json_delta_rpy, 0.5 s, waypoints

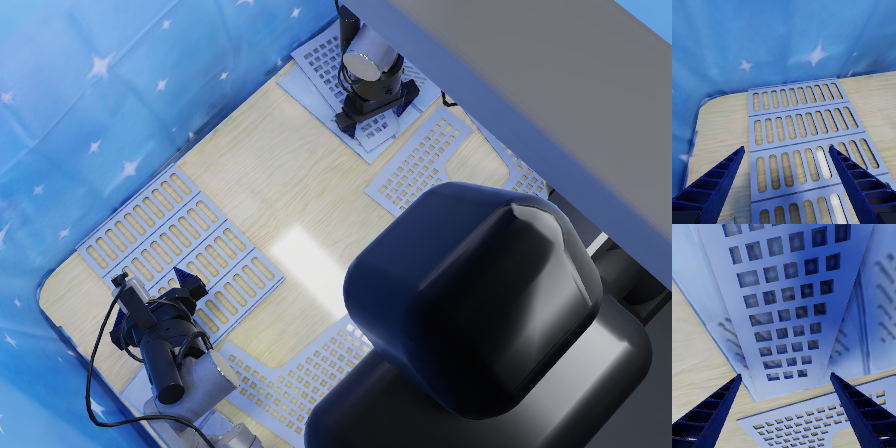R 408 -327 28, 0 1 -100, -30 -95 -1, 103. L 441 203 111, 79 -15 -59, -17 -98 2, 102. Camera 89 97 1156, 19 -19 -96, -70 -71 0

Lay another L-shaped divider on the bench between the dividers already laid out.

{"right": {"position": {"x": -0.8, "y": -0.8, "z": -8.8}, "rotation": {"roll": -0.2, "pitch": 0.1, "yaw": -0.2}, "grip": 1.00}, "left": {"position": {"x": 0.0, "y": -0.1, "z": -0.2}, "grip": 1.00}}
